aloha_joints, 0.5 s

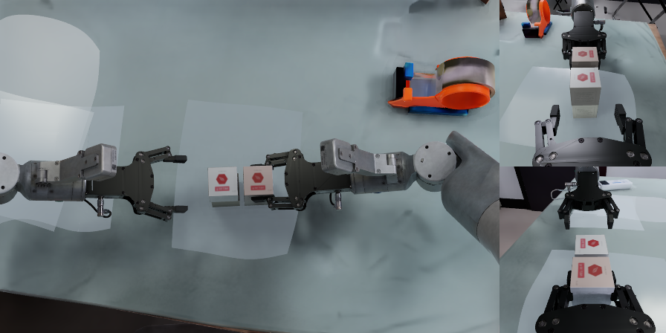R joints 44 26 -98 -42 63 -43 55, 385 -35 76, 2 97 -22, 100 -2 0, 39. L joints -40 36 82 -47 -53 -36 -64, 388 92 89, -1 -96 -29, -100 1 0, 68. Camera 134 -2 1213, 24 -1 -97, -5 -100 0
[-0.705, 0.623, 1.431, -0.813, -0.918, -0.626, -1.110, 0.99, 0.771, 0.462, -1.718, -0.729, 1.101, -0.747, 0.954, 0.57]

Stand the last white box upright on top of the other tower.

[-0.705, 0.623, 1.431, -0.813, -0.918, -0.626, -1.110, 0.99, 0.762, 0.448, -1.715, -0.702, 1.106, -0.758, 0.965, 0.87]
